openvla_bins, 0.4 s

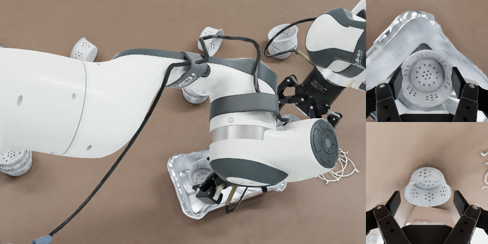R 238 16 961, -37 68 64, 67 67 -32, 88. L 45 110 885, -44 23 87, 45 -78 44, 68. Camera 867, 7 -48 -88

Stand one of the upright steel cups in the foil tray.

128 128 128 128 128 128 255 128 127 128 128 128 127 79
